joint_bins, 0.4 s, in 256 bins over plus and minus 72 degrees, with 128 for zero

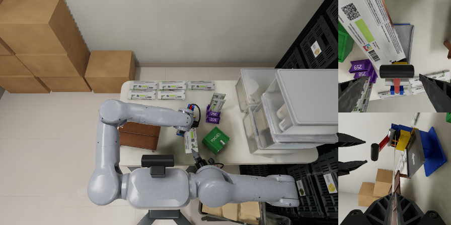R joints -135 -5 48 -129 135 -44 49, 231 -177 154, 90 42 -15, -5 -24 -97, 1. L joints -13 -86 12 -99 16 -9 -69, 383 -145 233, 39 -17 -91, 33 94 -3, 74. Camera -91 -32 1212, 48 -1 -88, -1 -100 1

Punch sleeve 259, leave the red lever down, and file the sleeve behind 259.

134 182 115 132 144 130 152 0 141 144 123 131 142 122 165 231
